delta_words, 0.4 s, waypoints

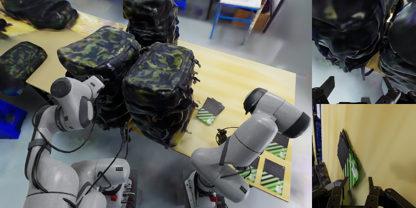R 455 1170 474, -4 58 81, 1 81 -58, 40. L -293 730 473, 3 90 44, 100 -3 -1, 88. Camera 1250, -1 85 53, 100 1 0

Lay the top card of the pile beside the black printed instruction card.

R left 35 down 11 away 67 tipaway 1 tipright 1 open 1 L open 1
